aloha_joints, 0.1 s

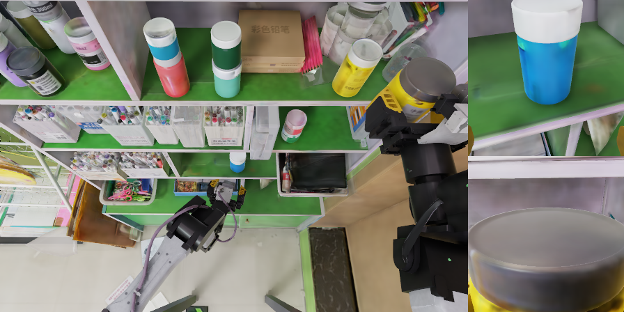R joints -12 63 54 13 -10 0, 387 -290 719, 100 -2 8, -2 -100 1, 70. L joints -33 191 89 85 -17 -5, 454 1 73, 92 -26 -28, -27 -96 0, 88. Camera 134 -22 1044, 42 0 -91, 1 -100 0
[-0.579, 3.333, 1.557, 1.477, -0.294, -0.094, 0.93, -0.211, 1.107, 0.946, 0.235, -0.183, 0.001, 0.75]

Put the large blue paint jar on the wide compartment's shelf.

[-0.579, 3.333, 1.557, 1.477, -0.294, -0.094, 0.94, -0.201, 1.258, 1.077, 0.232, -0.199, 0.003, 0.31]
